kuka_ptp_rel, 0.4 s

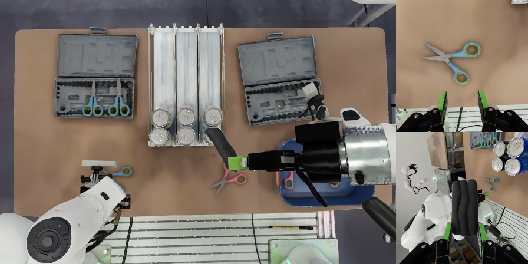R joints 18 -22 -2 -127 63 106 -1, 405 -87 374, -8 87 -49, -9 -49 -86, 43. L joints -37 -31 5 -161 3 130 -33, 293 229 74, 1 0 -100, -2 -100 0, 49. Camera 442 1 856, 5 -3 -100, -1 -100 3

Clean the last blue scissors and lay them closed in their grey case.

R: GRIP(2.3)
L: PTP_REL {A1 0.38, A2 5.74, A3 0.19, A4 -2.73, A5 -0.23, A6 8.08, A7 0.13}
L: GRIP(48.2)
